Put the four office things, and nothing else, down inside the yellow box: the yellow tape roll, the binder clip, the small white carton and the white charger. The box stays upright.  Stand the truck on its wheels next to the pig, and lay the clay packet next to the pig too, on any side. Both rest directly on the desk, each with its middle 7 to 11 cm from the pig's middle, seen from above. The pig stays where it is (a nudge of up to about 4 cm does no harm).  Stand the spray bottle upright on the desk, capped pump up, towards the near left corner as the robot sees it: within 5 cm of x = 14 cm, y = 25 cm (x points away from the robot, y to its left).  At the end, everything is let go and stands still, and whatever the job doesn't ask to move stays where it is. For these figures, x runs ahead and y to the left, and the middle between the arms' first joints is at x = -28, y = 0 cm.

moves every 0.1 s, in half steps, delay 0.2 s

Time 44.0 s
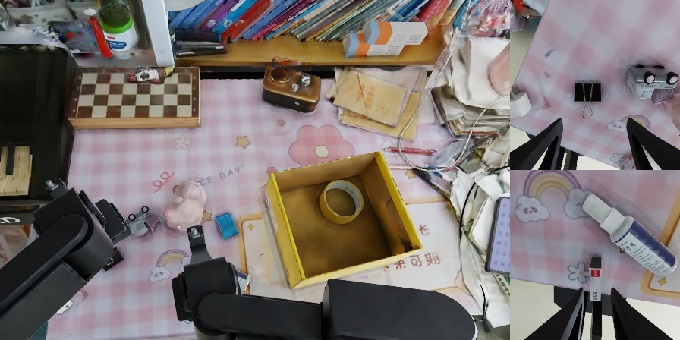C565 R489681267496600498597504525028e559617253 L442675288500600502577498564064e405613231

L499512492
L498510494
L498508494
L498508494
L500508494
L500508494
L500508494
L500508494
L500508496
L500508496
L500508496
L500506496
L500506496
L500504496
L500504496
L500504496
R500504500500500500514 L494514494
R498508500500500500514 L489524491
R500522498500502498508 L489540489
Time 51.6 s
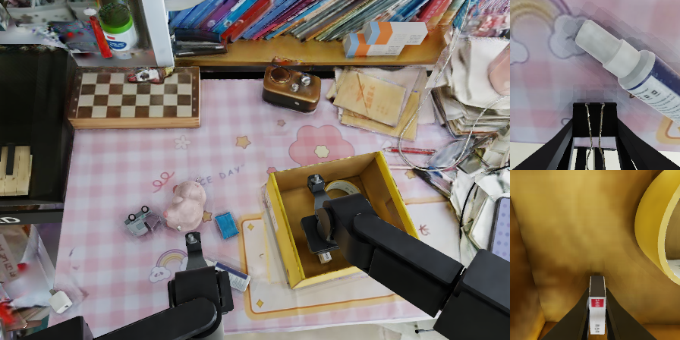C565 R544689297500600501596500528014e593605249 L487691267500600501598499519038e428626235

R498500504 L502504496
R498500504 L502502496
L502502496
hold
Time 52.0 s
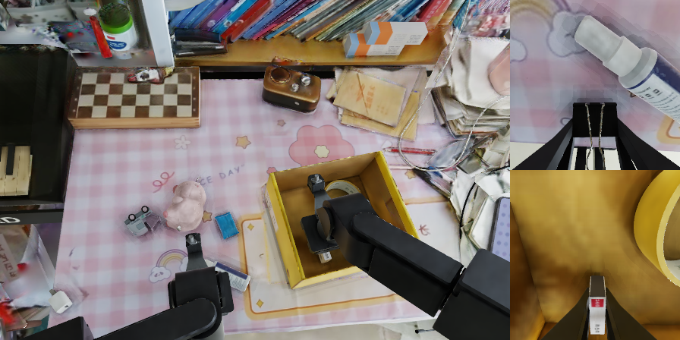C565 R544689297500600501596500528014e593605249 L487691267501600500598499519038e428627235

R496498502
R496498502 L500502496
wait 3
R498498502500500500540 L500502498500500500523
R500498502500500500540 L500500498500500500523
R500486502500500500540 L500490500500500500521
R502474502500500500524 L502480500500500500505
R500440500500500500510 L496454502
R500406502 L494430506
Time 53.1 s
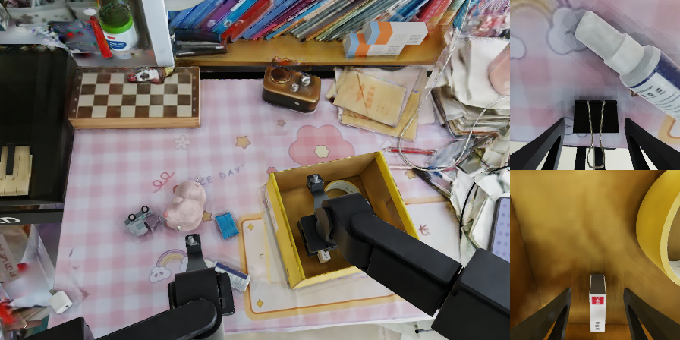C565 R544689297500600500596500527057e593604249 L487691266500600499598500520060e428626235

R488370503506494504500 L465418513506496500500
R488362495504496504500 L431430511504488502500
R456378476504496504500 L395458506502480502500
R423396460504496506500 L391470507504478502500
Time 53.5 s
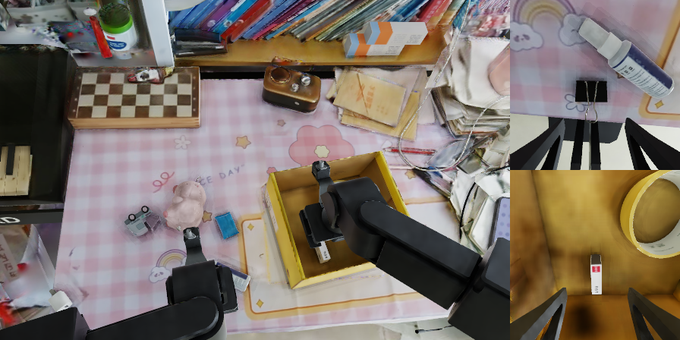C565 R544673297502600499597498525063e595597251 L486679266502600499597498524060e425620238

R388438439501492508500 L393480506502476500500
R363464431501490508500 L395484504502476500500
R352484424500488506500e411492539 L392488499504476502500
R364492423500490504500e405494535 L390494493504480504500
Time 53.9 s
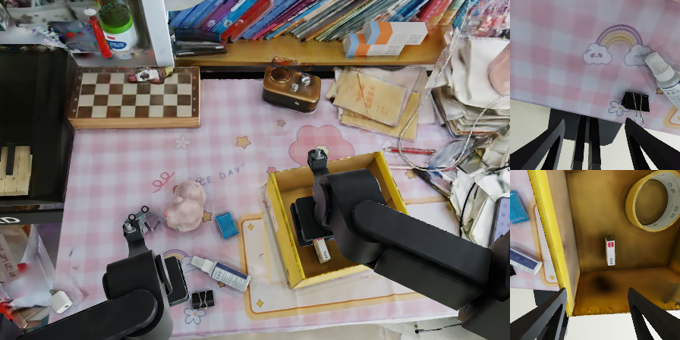C565 R533658292503600501598497520063e592590253 L466674268501600500592499538060e410615232

R379496428498494504500 L390492493504480506500e432478452
R377500430497496510500 L390490497506478506500e436476453
R383520431495498512500 L392490501508480507500
R387540427491498511500 L394496496506480504500
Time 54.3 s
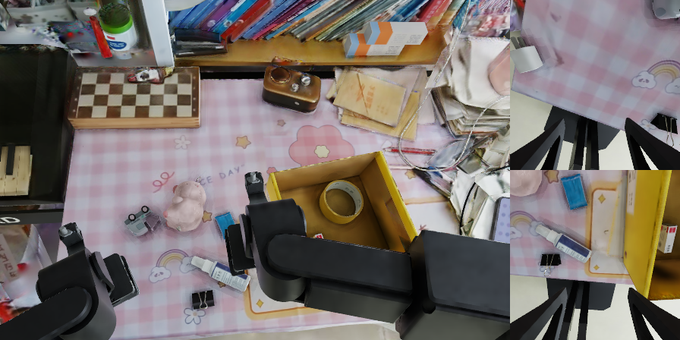C565 R508658281501600501598499518063e574592259 L446673267498600502586500552060e397613224

R420558448491502509500 L418522496500482502500
R450570472493504508500 L442540501496482500500
R486568495498506500500 L458544503494482500500
R502560502502502494500 L464536501496484500500
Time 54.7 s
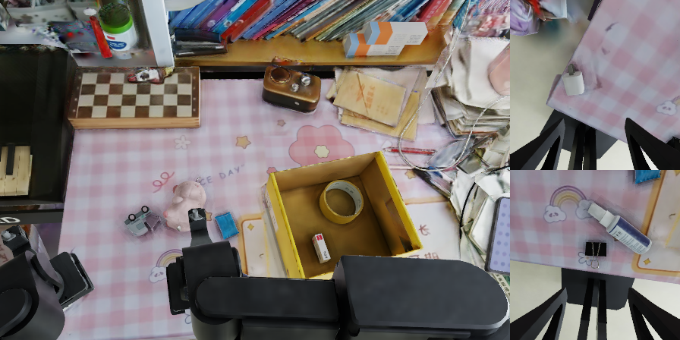C565 R488667268494600498598506520063e559603259 L430674268497600505579500561060e389613215

R500536504504498494500 L478522502498492500500
R498526496 L488514501498494500500
R502516498 L496506504
R504508498 L500504502
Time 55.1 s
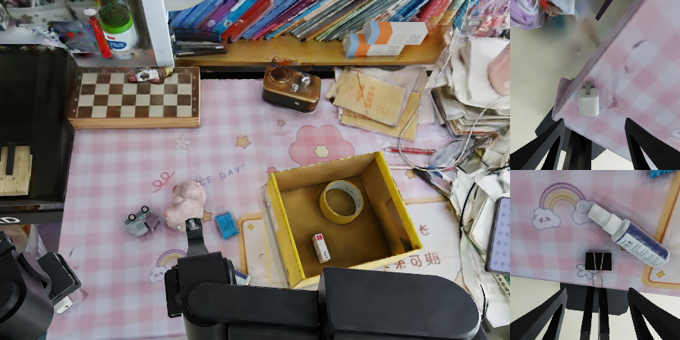C565 R487676269496600500598504519063e556610256 L424680268497600502574501568060e388616212

R502504498
R502504498
R502504498
R502504498
R502504498
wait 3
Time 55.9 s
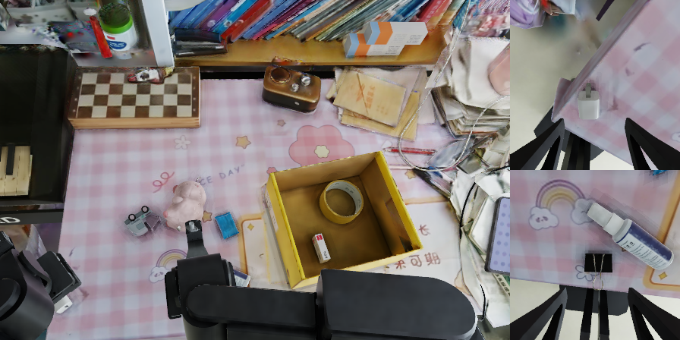C565 R487678268496600499598504519063e556611256 L423681268497600502573501568060e389617212

hold
R502506502 L494506498500500500492
R502514500502500498500 L488510495498498500492
R502530500 L489522493498496498495
R498542498498498498500 L490530497
R498546498 L494534494496496498500
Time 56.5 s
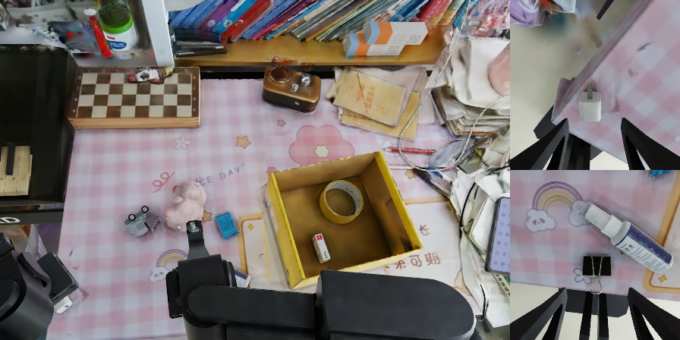C565 R487680269497600501598503519063e555612255 L423683268497600502573501569052e389618211

R500546500500500496500 L502534496496496496500
R500538500 L500524502
R500530498 L500522498
R498518500 L506512500500498498500
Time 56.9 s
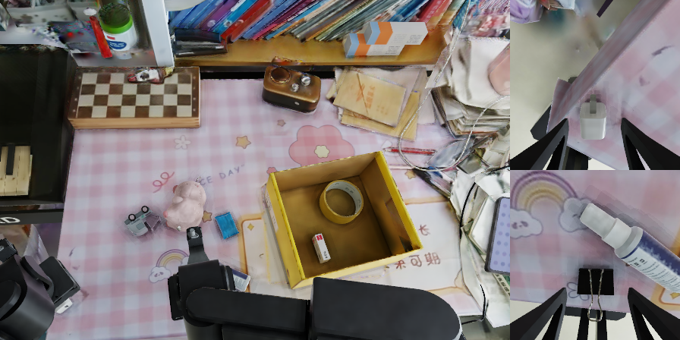C565 R487688269498600500598502520063e554617253 L422689267499600501571500570052e390621209

R498510502500500498500 L514506503
R496504502 L510502505
R496500500 L504500502
L496498502
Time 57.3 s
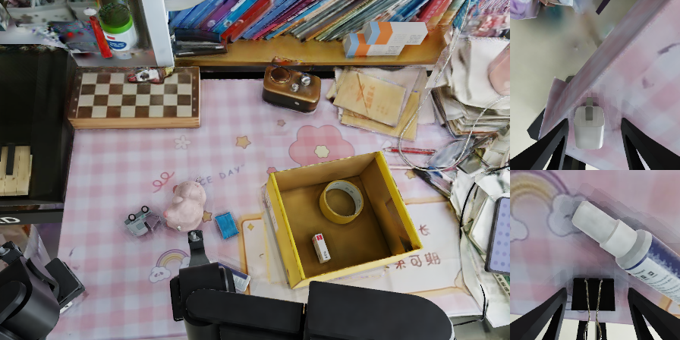C565 R488692269500600500598500520063e553619252 L424692267500600500571499571052e392624209

L496498502
L496498502
L496498502
L496498502
L496498502
L496498502
L496498502
L496498502
L496498502
L496498502
hold
R498498500500500500460 L498498500500500500460
R498498500500500500460 L500500500500500500460
R498498500500498500460 L500500500500500500463
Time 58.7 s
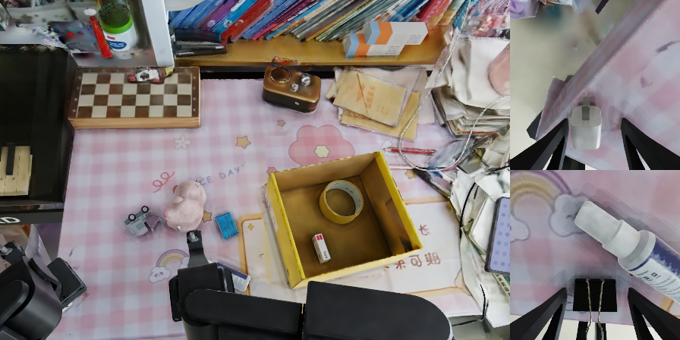C565 R487692269500600500598500520049e552619252 L424692267501600500571499571037e392624209

R498498500500498500462 L500498500500500500476
R498500500500500500462 L498498500500500500476
R498500498500500500462 L498500500500500500476
R498486500502500502490 L500488500502500500490
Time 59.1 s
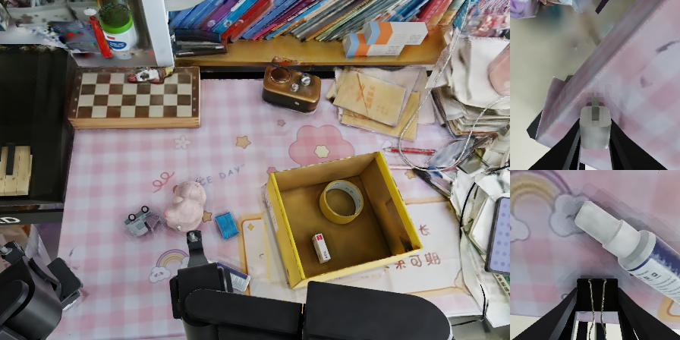C565 R487692269500600500598500520038e552619252 L424692267501600500571499571025e392624209

R498472500506500504490 L500478500506500502490
R498436500511498509490 L510450503512504503490
R492400495515494515490 L518426501518506503490
R511366513521496518490 L548424504518516503490
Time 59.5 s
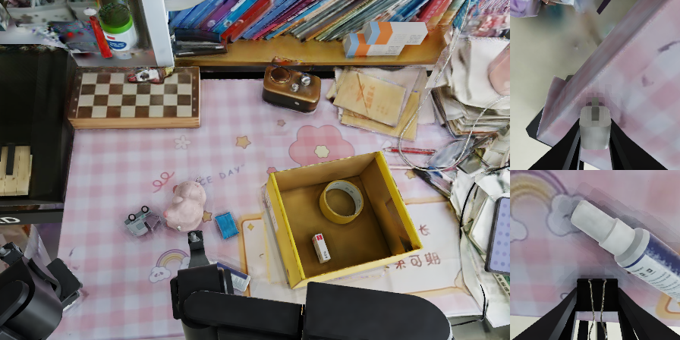C565 R488691268500600502598499519038e553618253 L425690267500600501569500572025e392624209

R528356520523498520490 L584436505516524501490
R560374529517500515490 L612462501510530501490
R586396535511502511490 L627484494504534498490
R615430547506508504490e617456489 L623492496502532498490
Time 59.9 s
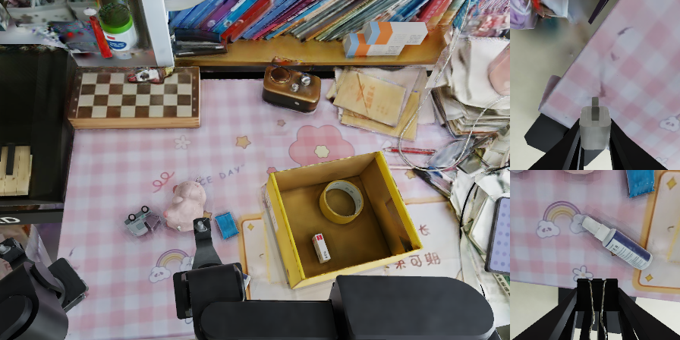C565 R491669271492599515598505519038e563609256 L432679267497599510574496567025e392621212

R624452550502508500490e618464479 L601492496502526498490
R628468552500510498490 L603496492500524498490
R626464552498510498490 L617502487500528498490
R628462556498512498490 L626508482496530498490
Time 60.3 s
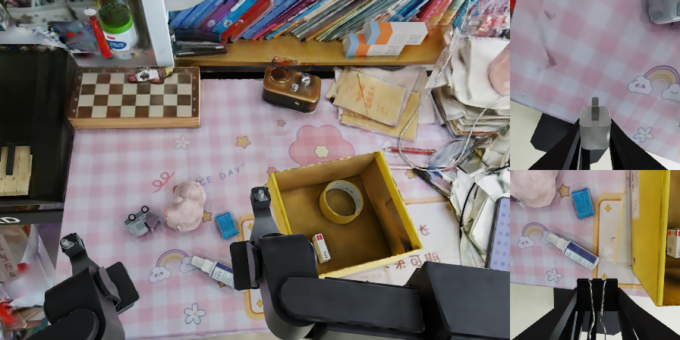C565 R513659280492598517599505515038e583601254 L452677267499599512585494552025e402624220

R631466563500514496490 L618504483496528500490
R639478567498518494490 L606502500502526502490
R645484570496520496490 L606510498500526504490
R631522563492522499490 L583532492494520506490
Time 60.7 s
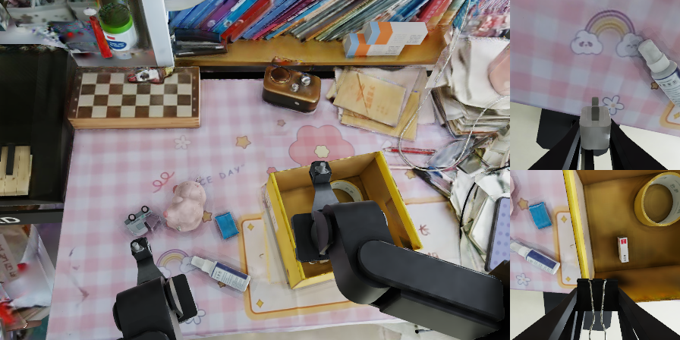C565 R535654289496599516599502513038e599593249 L476678264503599510593493536025e416628228

R618558555490524501490 L560546497489516507490
R576598532486518503490 L524556498488506505490e536508507
R548630506480516504490 L508556497488500503490e520510500
R524622498481514507490 L498536502494500504490
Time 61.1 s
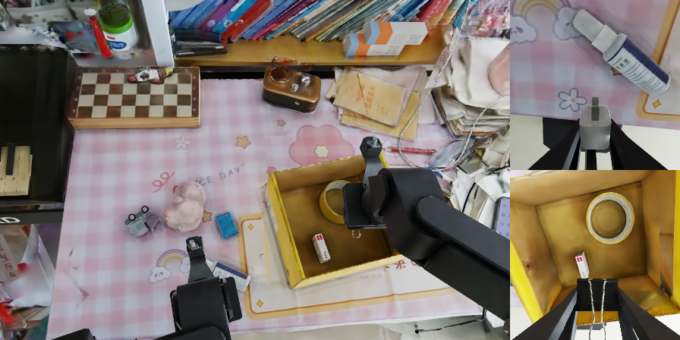C565 R555660301497599512600502505038e607592244 L491683264502600505597497524025e429629233

R502604504485510507490 L504526498
R498576506492504499490 L511514493
R508566505497500492490 L510506495
R510544503501498492490 L510500497
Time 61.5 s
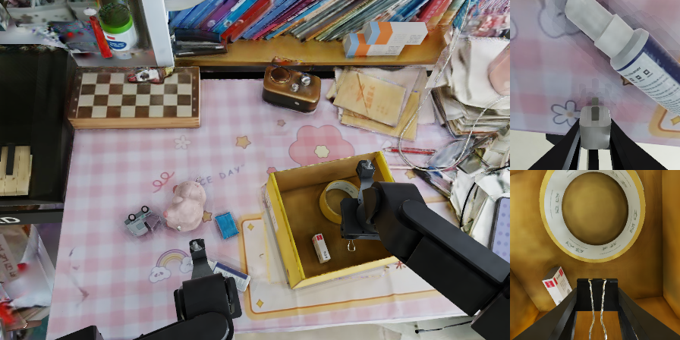C565 R558683300495600501600505500038e603603244 L490690264500600500597500524025e431631233

R508536497499500492490 L508500497e503492508
R506518496 L508500497e503492508
R502510498 L506494500
R502506498 L504496500
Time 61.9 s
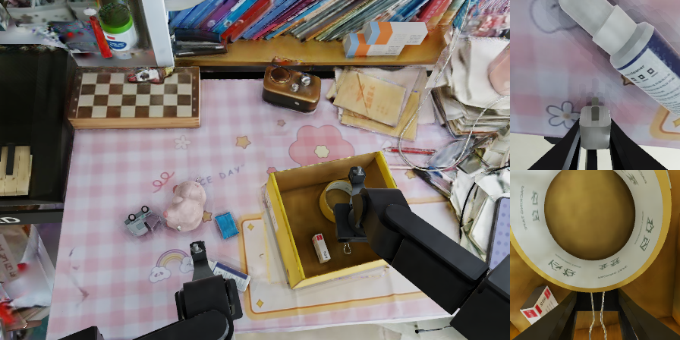C565 R559690301500600501600500502038e599606245 L491692263501600499597499525025e431631233

R504506498 L504496502
R504506498 L504496502
R504506498 L504496500
R504506498 L504496500
R504506498 L504496500
R502504498 L504496502
L504496502
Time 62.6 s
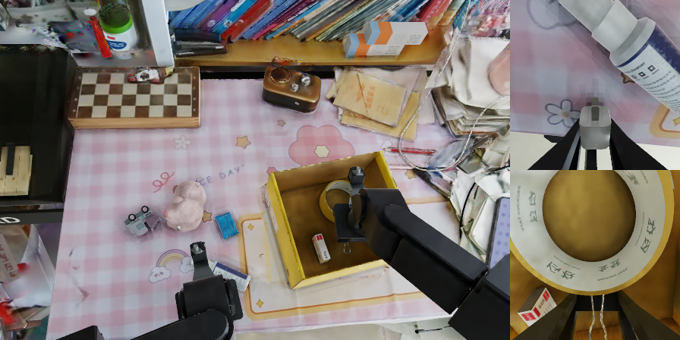C565 R559691301500600501600500502038e598607246 L491692263502600499597499525025e431631233

L504496502
L504496500
L504496500
L504496502
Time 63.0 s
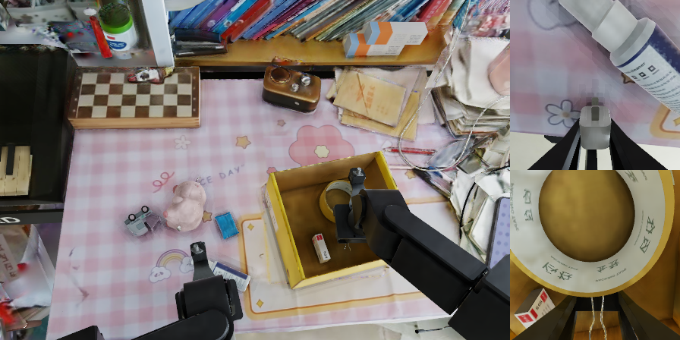C565 R560691301500600501600500502038e598607245 L491692263501600499597499525025e431631233

L504496502
L504496502
L504498500
L504498500
L504498500
L504498500
L504498500
L504498500
L504498500
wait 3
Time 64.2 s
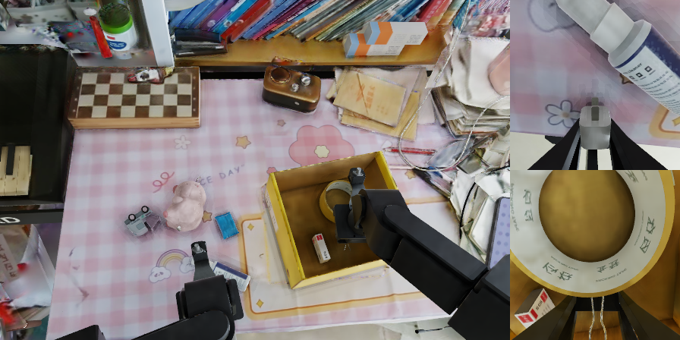C565 R559691301500600501600500502039e598607246 L491691263501600500597499524025e431630233

hold
R500500500500500500522 L500500500498500500540
R500500500500500500522 L500500500498500500540
R500486500500500500521 L500490500500500500540
R500472500500500502505 L500482498500500500531
R498432502 L496456502500500500517
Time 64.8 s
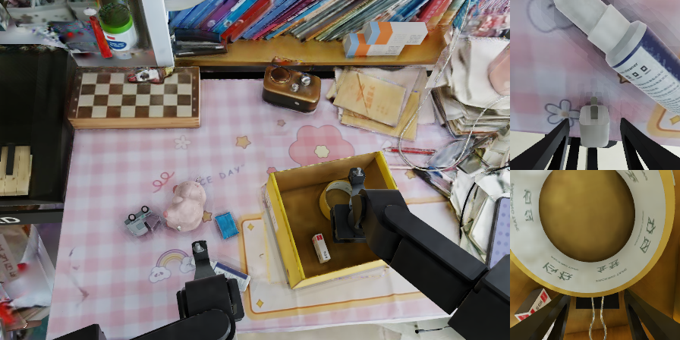C565 R560691301500600500600500501057e598606246 L491691263501600499597499524058e431629234

R494398502 L496432504500498498507
R495356510506496502500 L476426530500492494500
R498346506506494502500 L458436547497484490500
R473356490510490503500 L425462562495472490500
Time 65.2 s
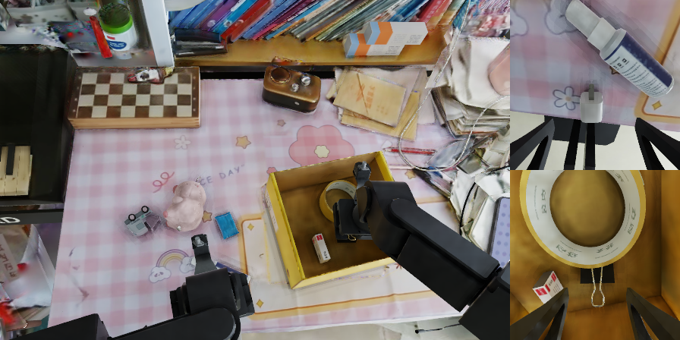C565 R560680300501600497600499499059e601601246 L492681265501600500597499525081e430624237

R454368472512490501500 L416474574495466488500
R412418445516482503500 L416486578493464489500e452474494
R385458433520478504500 L413492579493464491500e460468499
R368496417516474503500e458510525 L407486591496464494500
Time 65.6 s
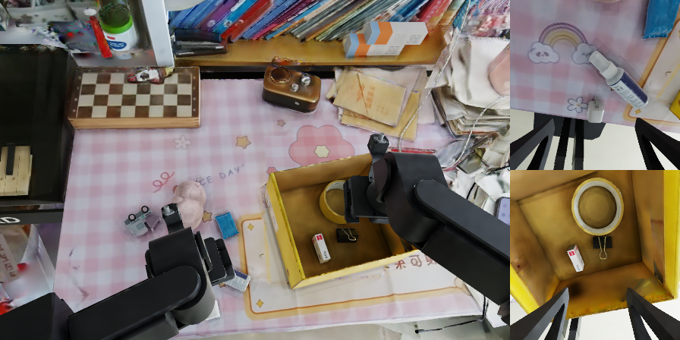C565 R555655299500600503600500498059e604589247 L483673275511599497592491539081e424618238

R351518410516470505500e435528533 L409490583493462489500
R351524402512470505500 L410500575491462491500
R363524405514474505500 L412504575491462491500
R367524411513478507500 L431522557495468492500
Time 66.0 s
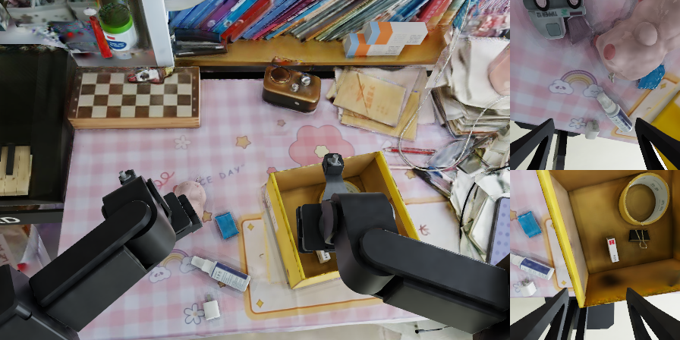C565 R532654288499599517600500506059e596591251 L471670292518598497582487556081e420613239

R367526409511478511500 L453540536497476492500
R374540416509480513500 L481544517495486492500e510512499
R384554423507482515500 L492548505493488491500
R416572441501486512500 L486536503496492496500
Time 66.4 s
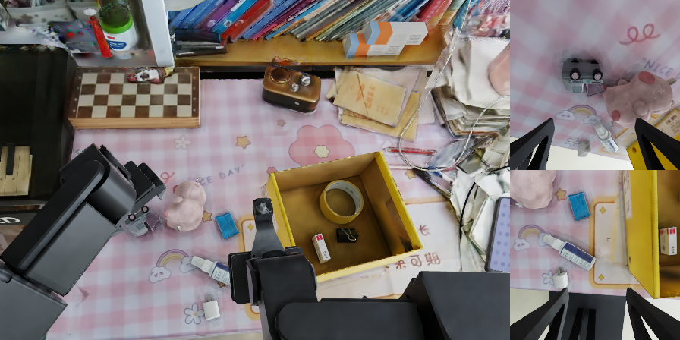C565 R508660275493596527599503515059e578603255 L458672304522598500570484569081e419612240

R445580464499494510500 L488526497496492496500
R486574499504502498500e487572463 L496518494496494496500
R499564508505502492500e486550473 L501514492496496496500
R500544504500502494500 L503514492
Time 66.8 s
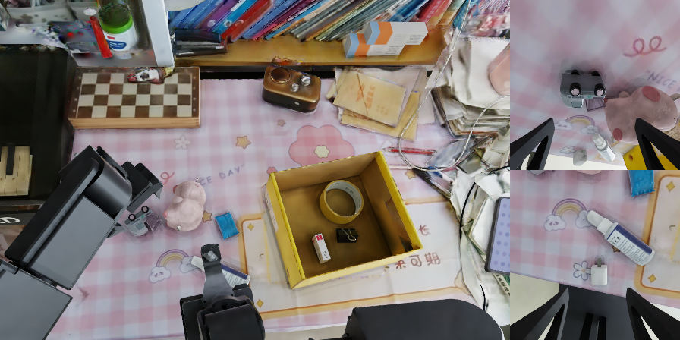C565 R491674265484594530596509525059e567620251 L456676306523597500567484572081e421613240

R502526502500502494500 L503512492
R502512502 L503512492
R500508498 L503512492
R500504498 L501512492
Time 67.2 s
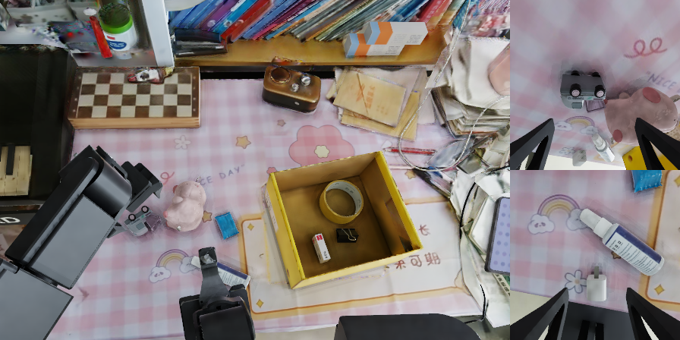C565 R491681266487594532597505524059e565625247 L456677306523597500567484573081e421613240

R502504498 L501512492
R502502498 L501512492
R502502498 L501512492
L501512492
L501510492
L500506496
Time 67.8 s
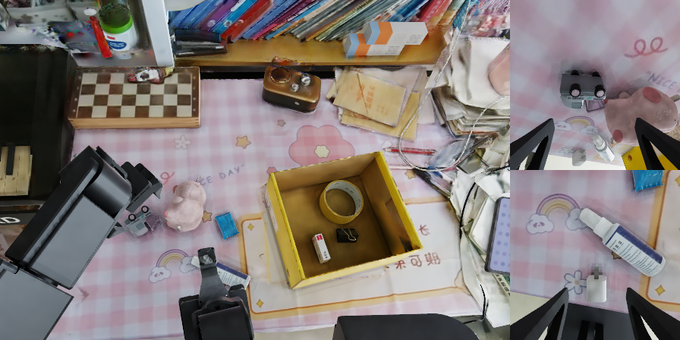C565 R491681266488594532597505524059e565626247 L456677305524597500566483573081e421613240

hold
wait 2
R500506498500500500492 L496506498
R500510500502498500492 L490512497
R502522500500498498495 L491528493
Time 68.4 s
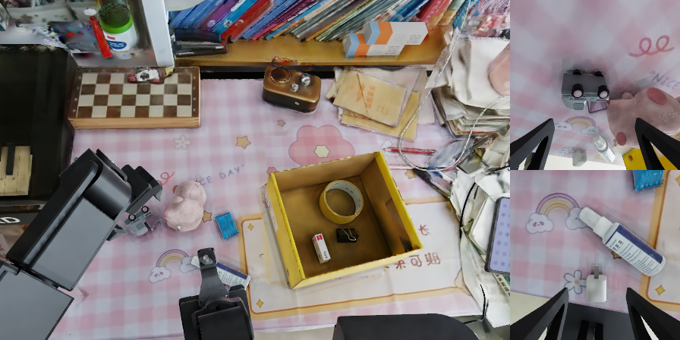C565 R491681266488594532597505524058e565626247 L456678305525597499566483573081e421614240

R504530502500498496500 L491538491
R504534504502500494500 L497544490496500498500
R502534502502498494500 L507540492
R496526502 L506532496
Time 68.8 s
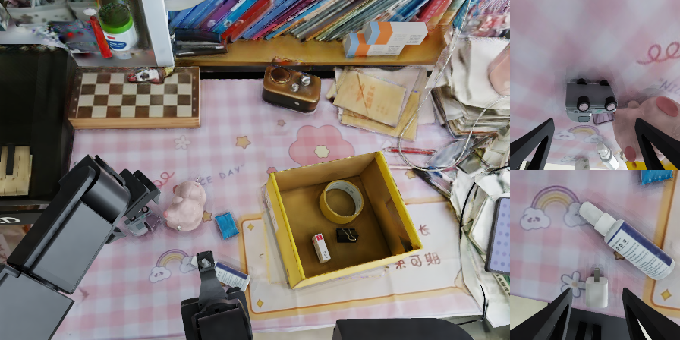C565 R491686266488594532597503526052e565628246 L455683304525597500566483573081e422616239

R498520504e495520486 L506526496
R498514504502500498500e497516488 L510516497498500498500
R498512498 L514510497
R496498506 L512504501
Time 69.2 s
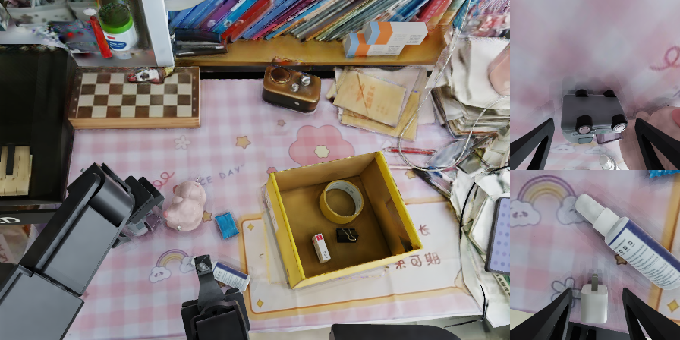C565 R491691266490594534596500528052e564630244 L456689304526597499567483573081e424618239

R496496506 L508500501
R498496506
R496494506
R496494506
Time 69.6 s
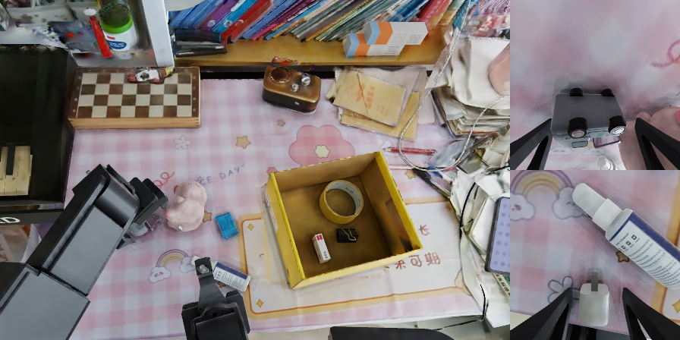C565 R491692266491594533596500528052e564631243 L458690304527596498567483573081e426618239

R496494506
R496494506
R496494506
R498496506
R498496506
R500496504
R500496504
R498496504
R498496504
R500496504
R500496504
R500496504
R500496504
R500498504
R500498504
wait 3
R500498502500500500460 L498500500500502500460
R500500500500500500460 L498500500500502500460
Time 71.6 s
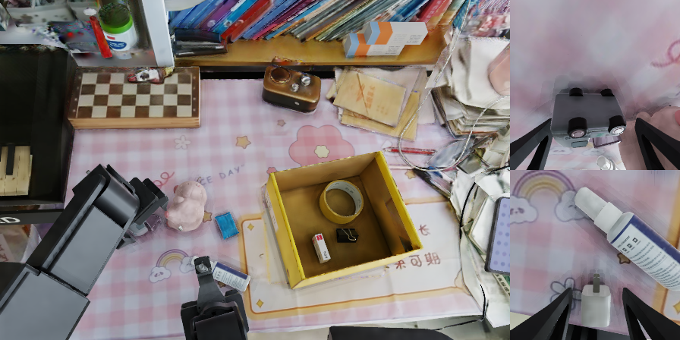C565 R491692266490594533596500527052e563632243 L458690304527596498567483573081e426618239

R500500500500500500462 L498502500500500500460
R500500500500500500474 L496502498500500500460
R500500500500500500475 L498502498500500500460
R500500500500500500475 L496500500500500500460
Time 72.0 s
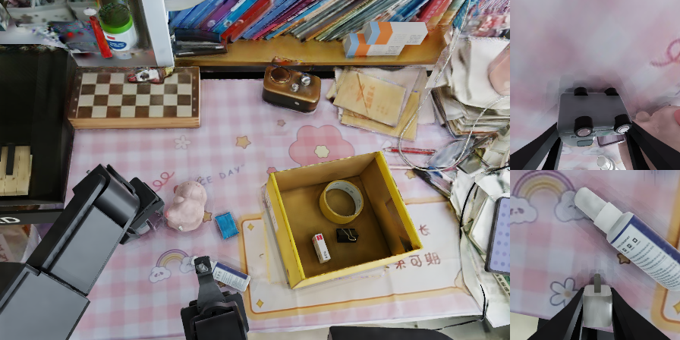C565 R491692266490594533596500527026e563632243 L458690304527596498567483572059e426618239

R500486500 L496494500
R500472502 L496486500
R500434500 L496464500
R500398504504494502490 L500446500
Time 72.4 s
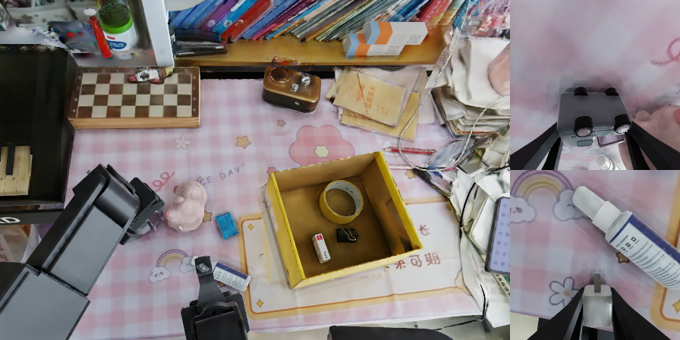C565 R492692266491594532597500526026e563630244 L458689303527596498566483573059e425618239

R515374519508486507490 L480432504504516504490
R542378531508486505490 L464426503503528508490
R586404553508490503490e608434510 L448454498505534510490
R597418566510488505490e623450492 L446482494503540510490
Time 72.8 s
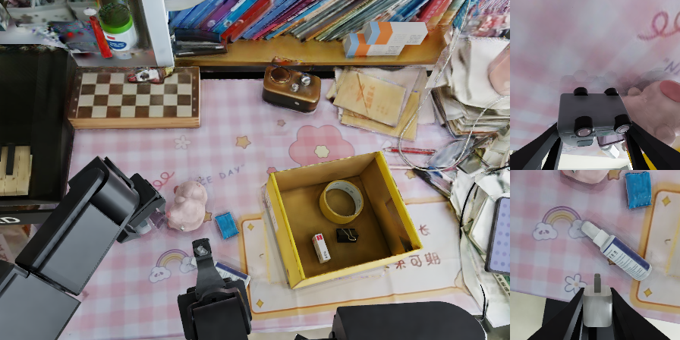C565 R492673271490594534596500528026e566619251 L459680302530595493570483569059e422615239

R603432570508492507490 L445516486499536512490
R603436570508490505490 L447534486499532512490
R600426580512490505490 L458546493500516506490e492494499
R606432581510492505490 L462558495500500502490e500506498
